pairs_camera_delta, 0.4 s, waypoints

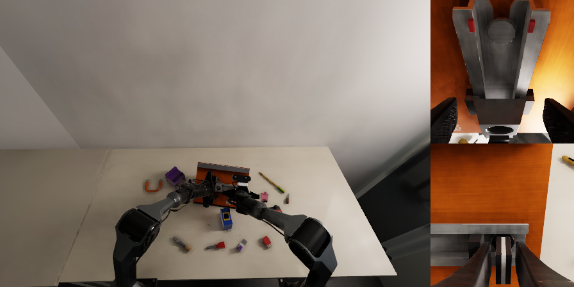R 120 231 917, 7 5 100, 99 11 -7, 23. L 5 216 926, 57 9 82, 12 -99 3, 77. Camera 926, 2 -67 -74

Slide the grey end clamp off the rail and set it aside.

R: position x=+0 y=+0 z=+0 grip=+1 | L: position x=+6 y=+2 z=+4 rotation rx=-0.4 ry=-1.2 rz=+0.2 grip=+1
